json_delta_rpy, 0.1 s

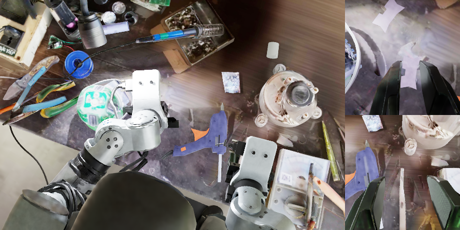R 232 -114 89, 66 8 -75, 12 -99 0, 44. L 254 86 30, 44 6 -90, 40 -91 14, 19. Camera 111 -7 1017, 14 6 -99, 39 -92 0

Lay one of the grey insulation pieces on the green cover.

{"left": {"position": {"x": -2.2, "y": -4.3, "z": 2.2}, "rotation": {"roll": 0.4, "pitch": -0.4, "yaw": -4.2}, "grip": 0.16}}
